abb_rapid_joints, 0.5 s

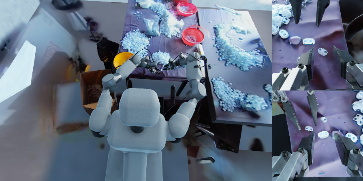R joints 10 58 -29 28 18 -3 -83, 681 -225 42, 15 65 -74, 97 -23 -1, 34. L joints -9 -88 48 -32 -40 9 56, 657 -182 12, 8 -78 -62, -100 -9 -1, 29. Camera -180 2 1174, 46 2 -89, 7 -100 1
T_ROB_R: MoveAbsJ [10.4,58.5,-29.0,28.3,18.0,-2.7,-82.9], vmax, fine, tool0;
T_ROB_R: g_MoveTo 34.3;
T_ROB_L: MoveAbsJ [-8.5,-87.9,47.7,-31.5,-39.9,8.7,55.7], vmax, fine, tool0;
T_ROB_L: g_MoveTo 29.2;

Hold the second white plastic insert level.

T_ROB_L: MoveAbsJ [-8.1,-88.4,47.8,-30.4,-39.9,8.2,55.6], vmax, fine, tool0;
T_ROB_L: g_MoveTo 0.0;
